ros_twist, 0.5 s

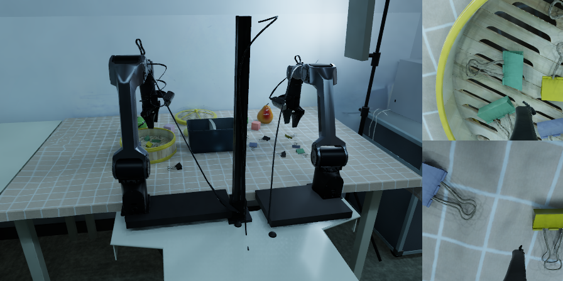R 420 -341 73, 0 -1 -100, 97 23 0, 51. L 379 248 125, 11 -5 -99, -95 27 -12, 48. Camera -801 186 565, 90 -13 -41, -14 -99 0

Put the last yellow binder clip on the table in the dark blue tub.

right_twist: {linear: {x: 0.000, y: 0.000, z: 0.000}, angular: {x: 0.00, y: 0.00, z: 0.00}}
right_gripper: {position: 0.052}
left_twist: {linear: {x: 0.000, y: 0.025, z: -0.019}, angular: {x: 0.03, y: 0.05, z: -0.03}}
left_gripper: {position: 0.049}
